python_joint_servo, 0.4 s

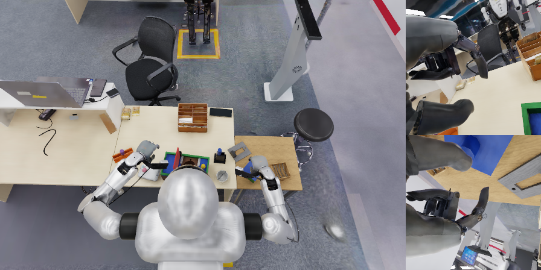R joints -1 -27 6 -100 64 28 -3, 398 -325 110, 16 -1 -99, 98 14 15, 36, tips 46 121 107, 42 166 117, 15 109 55, -1 115 59, -24 114 57. L joints -28 40 -39 -104 -46 -24 8, 436 230 195, 34 -2 -94, -85 42 -31, 38, tips 43 -118 96, 45 -153 129, 17 -105 64, 1 -110 63, -23 -110 63. Camera -118 -38 1402, 48 0 -88, 1 -100 0
right.servo_j([-0.023, -0.465, 0.105, -1.753, 1.115, 0.482, -0.050])
right.gripper.move(0.036)
right.move_thumb(0.046, 0.121, 0.107)
right.move_index(0.042, 0.166, 0.117)
right.move_middle(0.015, 0.109, 0.055)
right.move_ring(-0.001, 0.115, 0.059)
right.move_little(-0.024, 0.114, 0.057)
left.servo_j([-0.481, 0.703, -0.679, -1.814, -0.810, -0.419, 0.144])
left.gripper.move(0.038)
left.move_thumb(0.043, -0.118, 0.096)
left.move_index(0.045, -0.153, 0.129)
left.move_middle(0.017, -0.105, 0.064)
left.move_ring(0.001, -0.110, 0.063)
left.move_little(-0.023, -0.110, 0.063)

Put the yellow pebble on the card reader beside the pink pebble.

right.servo_j([-0.023, -0.465, 0.105, -1.753, 1.115, 0.482, -0.051])
right.gripper.move(0.042)
right.move_thumb(0.046, 0.122, 0.107)
right.move_index(0.042, 0.165, 0.117)
left.servo_j([-0.627, 0.350, -0.771, -1.948, -0.647, -0.587, 0.341])
left.gripper.move(0.040)
